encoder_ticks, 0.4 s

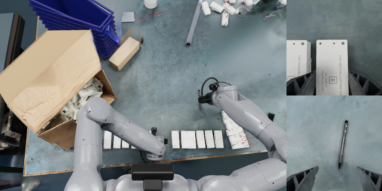R joints 1 -19 -24 -100 115 43 -27, 444 -318 136, 31 6 -95, 13 -99 -2, 50. L joints 11 -85 38 -110 -150 -32 64, 249 -35 25, 31 0 -95, 0 -100 0, 37. Camera 50 34 1220, 36 -1 -93, 0 -100 1
2058,1835,1774,913,3359,2541,1745,50,2175,1083,2483,793,345,1688,2775,37

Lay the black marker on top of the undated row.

2056,1792,1778,950,3483,2529,1641,45,2175,1079,2483,796,345,1693,2776,52
